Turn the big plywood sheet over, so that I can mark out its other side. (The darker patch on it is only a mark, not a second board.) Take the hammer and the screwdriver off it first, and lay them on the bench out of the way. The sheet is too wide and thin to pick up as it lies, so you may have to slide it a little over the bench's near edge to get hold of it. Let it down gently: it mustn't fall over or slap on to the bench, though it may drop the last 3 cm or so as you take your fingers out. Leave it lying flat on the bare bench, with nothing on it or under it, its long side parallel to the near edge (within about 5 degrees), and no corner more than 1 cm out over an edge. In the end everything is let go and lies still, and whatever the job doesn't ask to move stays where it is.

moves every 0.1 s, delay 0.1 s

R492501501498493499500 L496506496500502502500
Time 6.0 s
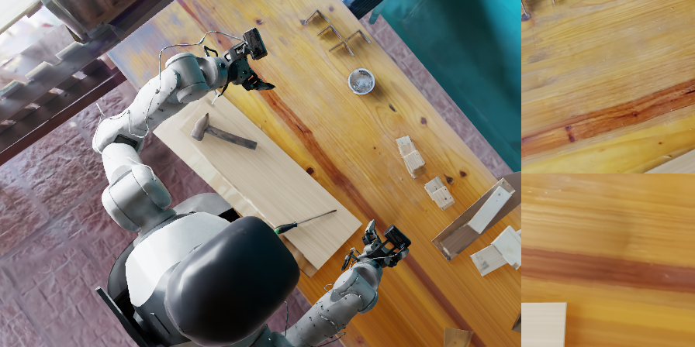C585 R608829232557557559571501430121e523823142 L514787346576555534540502408120e411800295

R484503501496485498500 L492512492500505504500
R482503499496483497500 L489516491500506505495e477488497
R483503498496483497500 L488515492500505504495e474485498
R483504499495483497494 L488517491500505505495
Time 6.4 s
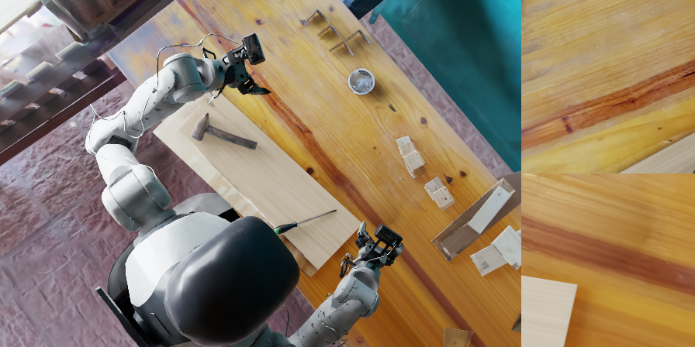C585 R602830233545559567584497446121e525821137 L511792343576558529534503406118e406798294

R483504499495483497494 L489517490499505505500
R482503499496483497493 L489515491500505505500e483489496
R483503499496483497500 L489515491500505505500e481487497
R483504499495483497500 L488516490500506505494
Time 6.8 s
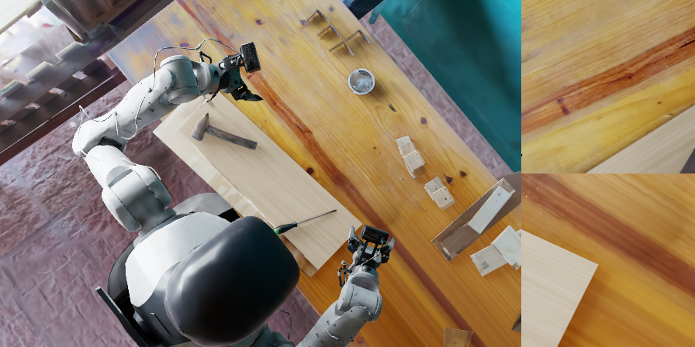C585 R594831233530561573595490470113e529818130 L507798340574563524526505404115e400795292

R483504499495483497500 L489516490499506504494
R483503500496482497495 L489515491499505504494
R483503500496482497495 L489516491500505505500e486489496
R483504500495483497495 L489516491500505505500e485487497
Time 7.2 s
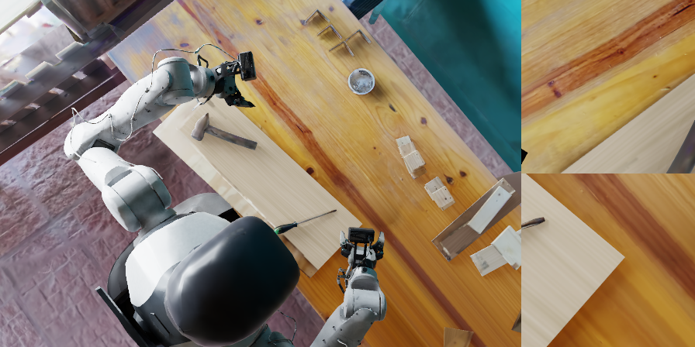C585 R586833233513565575599485496109e534814126 L502804336572568517518506402108e395793290

R482504500495483497500 L488516490500506505500
R482503501496482496500 L489516490499506505495
R483503500496482496500 L489515491499505504495
R483503501496482497495e530479491 L489516491500505504494
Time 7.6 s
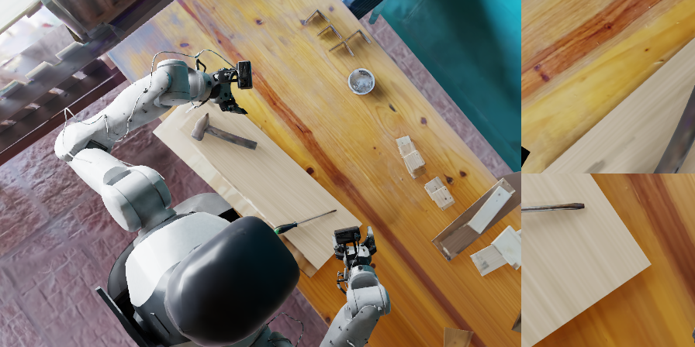C585 R578834234497569572596481522106e542810124 L498810332568572511509507401104e391789288

R483503501495483497495e534476492 L488516491500505505500e490490497
R483505499494482496495 L489515491499505505500e489487499
R482504500495482497500 L489515490500506505500
R483503500496483497500e526482503 L489516491500506505495
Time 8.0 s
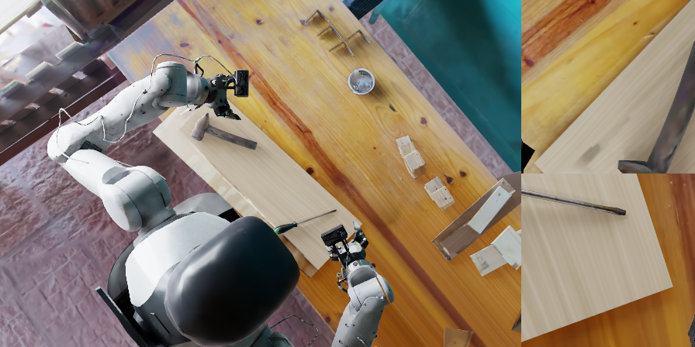C585 R570835234482574565586480547100e552804122 L494816328564576506501507400100e388787287

R483502501496482497500e528480504 L489516491499505504495
R484504499495482496495 L489516491499505504494
R484503501496482496495 L488516491500505505500
R483502501496482497494e538462508 L488516491500505505500e493492498
